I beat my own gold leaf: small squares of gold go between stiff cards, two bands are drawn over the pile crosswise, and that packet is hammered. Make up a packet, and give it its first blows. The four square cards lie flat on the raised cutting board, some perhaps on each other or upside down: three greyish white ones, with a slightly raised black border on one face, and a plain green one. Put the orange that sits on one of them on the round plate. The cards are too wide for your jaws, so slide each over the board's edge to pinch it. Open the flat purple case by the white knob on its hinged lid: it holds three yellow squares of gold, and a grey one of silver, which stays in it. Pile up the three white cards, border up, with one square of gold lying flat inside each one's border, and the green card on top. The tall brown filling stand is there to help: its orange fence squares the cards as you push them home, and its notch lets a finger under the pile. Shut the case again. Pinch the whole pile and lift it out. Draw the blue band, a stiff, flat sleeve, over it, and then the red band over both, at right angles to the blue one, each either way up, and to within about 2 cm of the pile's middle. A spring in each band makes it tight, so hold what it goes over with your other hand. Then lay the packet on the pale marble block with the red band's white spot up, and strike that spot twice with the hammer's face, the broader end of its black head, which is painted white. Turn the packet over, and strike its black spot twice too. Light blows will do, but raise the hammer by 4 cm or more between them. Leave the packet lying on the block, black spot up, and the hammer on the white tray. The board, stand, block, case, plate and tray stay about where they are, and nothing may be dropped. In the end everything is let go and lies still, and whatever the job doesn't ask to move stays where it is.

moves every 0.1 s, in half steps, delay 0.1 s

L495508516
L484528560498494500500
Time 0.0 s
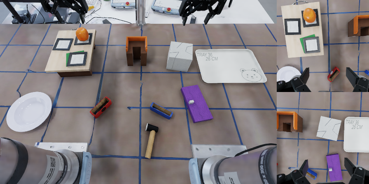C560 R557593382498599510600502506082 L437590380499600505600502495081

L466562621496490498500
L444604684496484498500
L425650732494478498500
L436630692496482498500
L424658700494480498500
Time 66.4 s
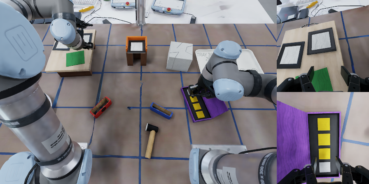C560 R576665339500600500402500481046 L420644407486581556599516501062

L428502496483460467500
L460502497489476482500
L480504497494488490500
L492504498496494496500
L496504498
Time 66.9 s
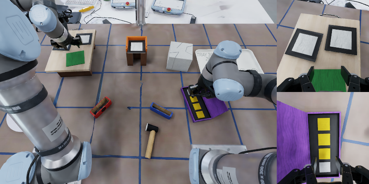C560 R576665339500600500402500481046 L409644406489588546598500522062

L500504498
L500504500
L500504500
hold
hold
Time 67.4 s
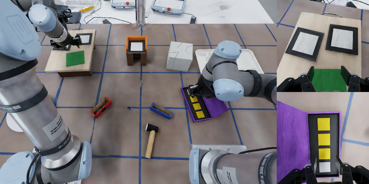C560 R576665339500600500402500481046 L409644406490589545597500523062

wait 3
R500502500
R500506502
R502514502
R502522504
R500520502
R500524502
R500524502500502500500
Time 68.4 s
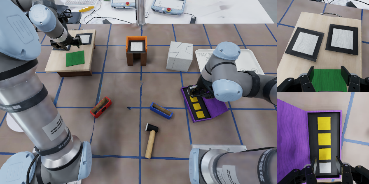C560 R576667340500600500402500481046 L409644406489589545597500522062

R500524502
R500524502
R500524502
R500522502
R500522502
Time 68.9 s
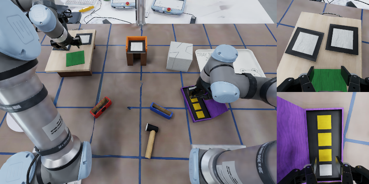C560 R576670340500600500402500482046 L409644406490589545597500522062

R500518500
R500516500
R500514500
R500514500
R500512498
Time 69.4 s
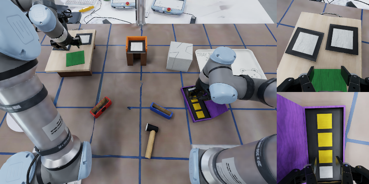C560 R576673341500600500402500482046 L409644406489589545597500522062

R500512498
R500510498
R500510498
R500510500
R500510500
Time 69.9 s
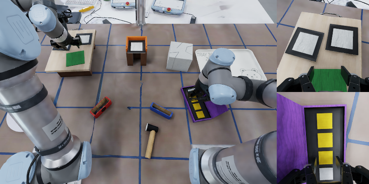C560 R576674341500600500402500482046 L409644406489589545597500522062

R500510500
R500508500
R500508498
R500508498
R500508498
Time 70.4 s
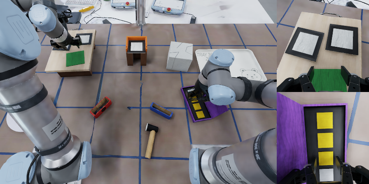C560 R576676341500600500402500482046 L409644406489589545597500522062

R500508498
R500508500
R500506500
R500506500
hold
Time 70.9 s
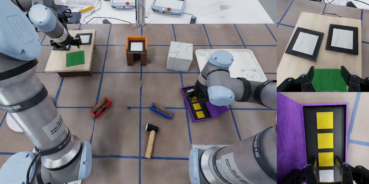C560 R576677341500600500402500482046 L409644406489589545597500522062

hold
hold
hold
hold
R500500498500502500485
R500500498500502500485
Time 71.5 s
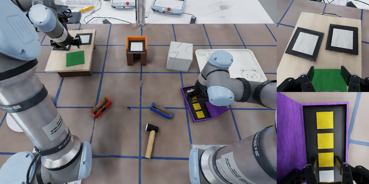C560 R576677341500600500402500482046 L409644406489589545597500522062

R500500500500502500485
hold
R500498500500500500492
hold
hold
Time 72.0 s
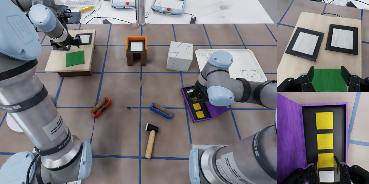C560 R576677340500600500401500483036 L409644406489589545597500522062

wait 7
R500496502
R500494500
R500484500500500500465
R500476500
R500468500
R500464500
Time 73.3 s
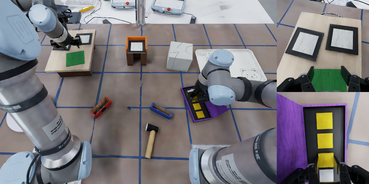C560 R576675340500600500402500483036 L409644406489589545597500522062

R498460500
R496458500
R494458498
R492460498
R492466498
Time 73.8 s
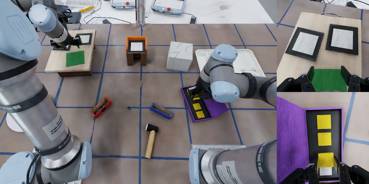C560 R576669340500600500402500482036 L409644406489589545597500522062

R494474498
R494482500
R496490500
R498494500
hold
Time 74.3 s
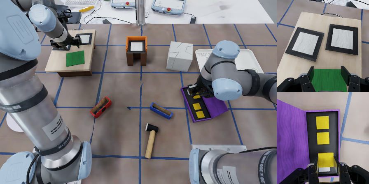C560 R575666340500600500402500482036 L409644406489589545597500522062

hold
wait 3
R498498506500498500490
R493492522500492500490
R486482548500482500490
R475470579500470500490
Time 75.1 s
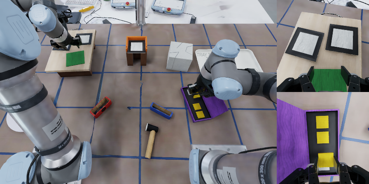C560 R574665341500600500402500482035 L409644406489589545597500522062

R462456611500458500490
R445444642500448500490
R427436666500436500490
R406432685500428500490
R384430696500420498490
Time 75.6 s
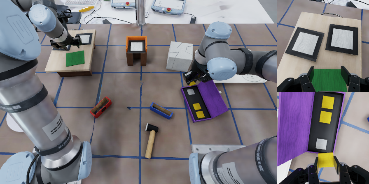C560 R568658359499600500408500460035 L409644406489589545597500522062

R361430702500414498490
R340434699500410498490
R371452650498430500490
R357456642498430500490
R346460633498428500490
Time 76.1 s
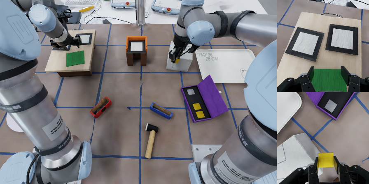C560 R549647387500600500433500426035 L409644406489589545597500522062

R324462632500424500490
R308464626500420500490
R302470612500420500490
R309476592500424500490
R322484572500432500490
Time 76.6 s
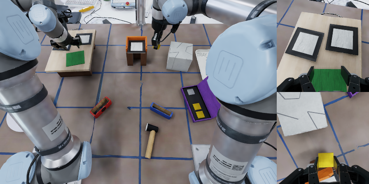C560 R523641407500600500466500406035 L409644406489589545597500522062

R344490555500440500490
R371494538500452500490
R405498525500464500490
R440502514500478498490
R466504507498486498490
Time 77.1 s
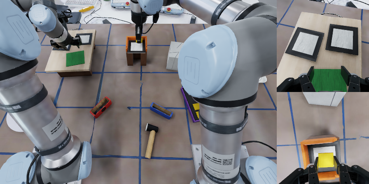C560 R501639415499600500494500400035 L409644406489589545597500522062

R484504503498494498490
R492504502
R498504502
R500504502
R500504502
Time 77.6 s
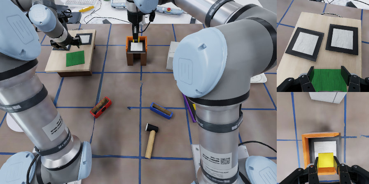C560 R498639415500600500498500400035 L409644406489589545597500522062

hold
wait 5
R500504498
R500506498
R500516498502498500490
R500524498
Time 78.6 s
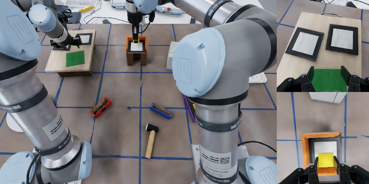C560 R498640416500600499498499400035 L409644406489589545597500522062

R500532498
R500536498
R500540498
R500544498
R500540498
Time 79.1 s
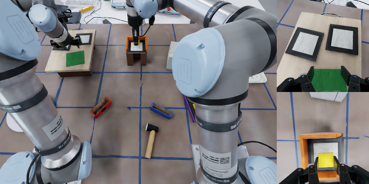C560 R498644415500600500499500400035 L409644406489589545597500522062

R500536498
R500528498
R500524498
R500518500
R500514500
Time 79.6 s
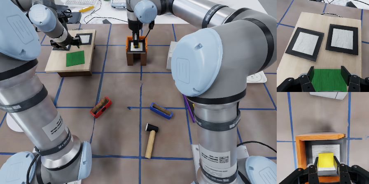C560 R498649415500600500499500400035 L409644406489589545597500522062

R500508500
R500506500
R500504500498498500514
R500502498498498500509
R500502498498498500509
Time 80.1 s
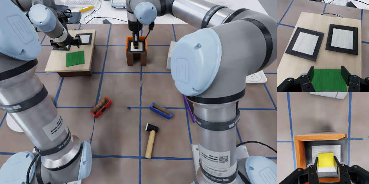C560 R498650415500600500499500400035 L409644406489589545597500522062

R500500500500500500509
R500500500500500502509
hold
hold
hold
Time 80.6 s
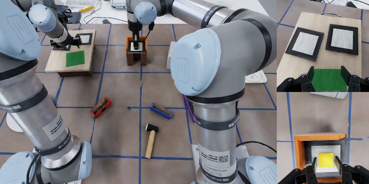C560 R498651415500600500500500400044 L409644406489589545597500522062

hold
hold
hold
hold
hold
R500496500
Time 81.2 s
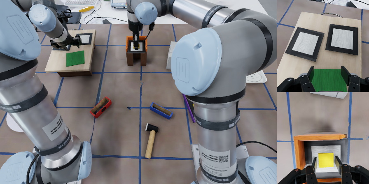C560 R498651415499600500500500400044 L409644406489589545597500522062

R500494500
R500486500
R500478500
R498468500
R498462500
R500460500
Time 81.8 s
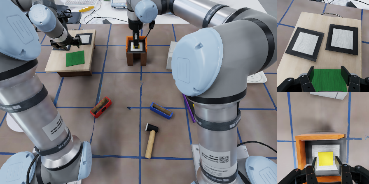C560 R498648415499600500500500400044 L409644406489589545597500522062

R500458500
R500458500
R498458500
R498466500
R498472500
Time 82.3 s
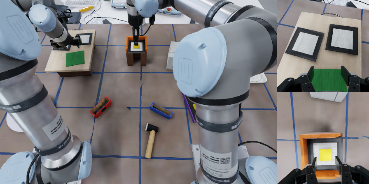C560 R498642415499600500500500400044 L409644406489589545597500522062

R498482500
R498488500
R500494500
hold
hold
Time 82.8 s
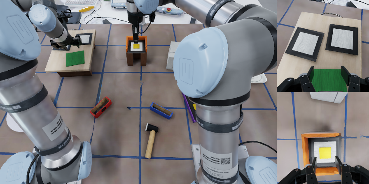C560 R498639415499600500500500400044 L409644406489589545597500522062

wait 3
R506500498500502500500
R522500495500508500500
R548498488500516500500
R583500479500528500500
R617500466500538500500
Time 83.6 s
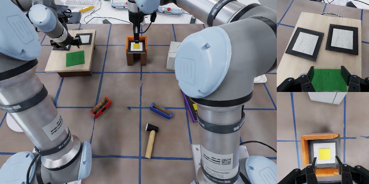C560 R500639415499600500497500400044 L409644406489589545597500522062

R648502451500548500500
R674504430500558500500
R695510408500568500500
R708518383500574500500
R713528359500580500500
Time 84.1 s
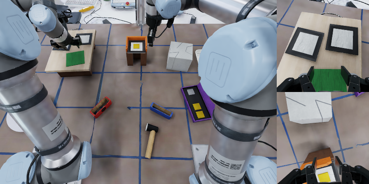C560 R522639407500600500471500404044 L409644406489589545597500522062

R662524383500562500500
R658532365500566500500
R653542347498568500500
R658554319498576500500
R657566295500582500500
